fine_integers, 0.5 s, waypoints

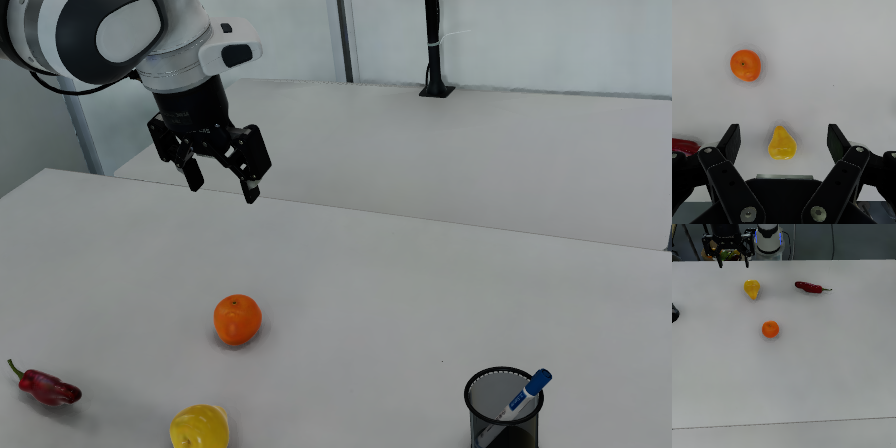R 596 -29 323, 16 6 -99, 8 -100 -5, 82. Camera 48 -620 757, 66 52 -54, 54 -83 -14
59589,-2888,32334,-30734,-1173,-2493,8169

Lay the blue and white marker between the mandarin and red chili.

60770,-17228,29069,-31210,5033,-3648,7348
